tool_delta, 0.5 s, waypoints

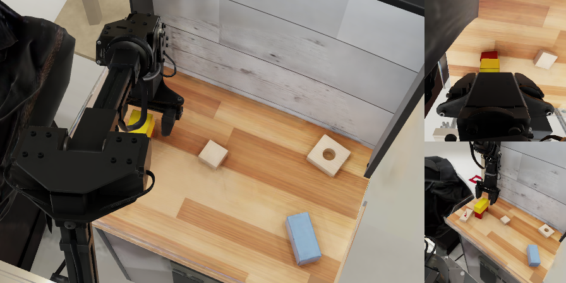R -88 833 367, -7 97 -24, 96 0 -27, 56. Camera 908, 0 93 37, 100 0 0

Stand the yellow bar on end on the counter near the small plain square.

R502501524500498500458
